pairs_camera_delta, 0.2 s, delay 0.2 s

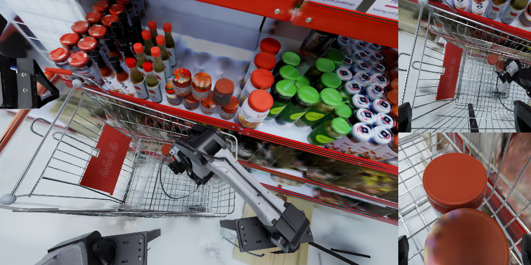R -110 121 873, -54 -18 83, 68 -67 30, 91. L -294 -67 288, -9 -5 99, 100 -3 9, 87. Camera 562, 5 -45 -89

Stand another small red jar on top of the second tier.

R: position x=+0 y=+7 z=+23 rotation rx=-1.3 ry=+1.0 rz=-0.7 grip=-40 | L: position x=+0 y=+0 z=+0 grip=-1
